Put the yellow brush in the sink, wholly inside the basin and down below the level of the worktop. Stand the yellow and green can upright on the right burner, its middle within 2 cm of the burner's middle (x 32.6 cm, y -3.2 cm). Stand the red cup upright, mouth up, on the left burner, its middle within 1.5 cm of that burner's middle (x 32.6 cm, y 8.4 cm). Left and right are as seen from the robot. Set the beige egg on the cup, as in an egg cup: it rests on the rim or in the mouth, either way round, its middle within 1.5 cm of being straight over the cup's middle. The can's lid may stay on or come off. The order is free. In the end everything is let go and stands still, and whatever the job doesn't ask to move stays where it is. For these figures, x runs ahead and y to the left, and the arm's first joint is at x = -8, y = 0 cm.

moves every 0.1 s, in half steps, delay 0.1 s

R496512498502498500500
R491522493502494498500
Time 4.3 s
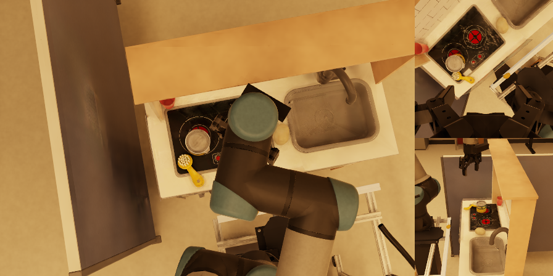C582 R518764280501600497585498447085

R477556487506486499500
R466588482508478497500
R447626484513468495500
R435654489515460494500
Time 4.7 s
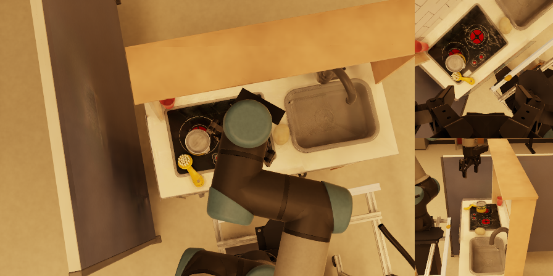C582 R516770279501600499587498451085

R425672502517456494500
R418682513517454494500
R414686528519454496500
R413688542519454496500
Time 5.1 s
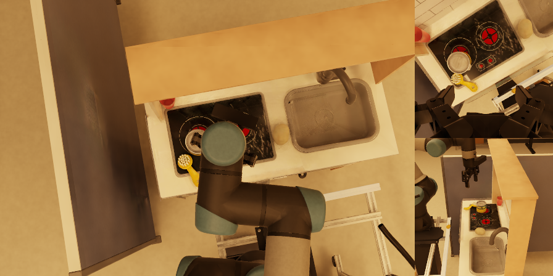C582 R508789280503600507594499466085

R418676549516458498500
R425666554514462500500
R443634544510470499500
R458606533506478499500
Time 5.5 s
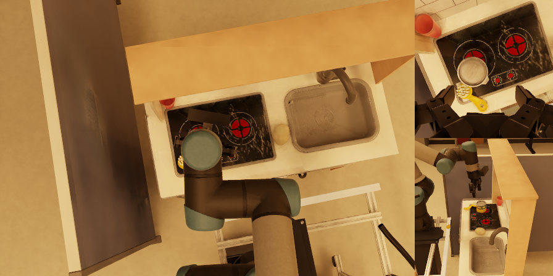C582 R498810286502599515599500483085

R474572519504486500500
R485544508500492500500
R492526501
R496516498
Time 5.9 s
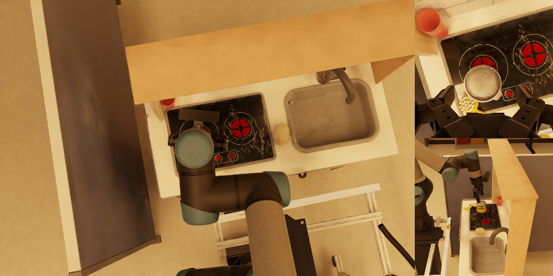C582 R494819290501598518600500490085

R496510496
R499508494
R498506496
R498504496
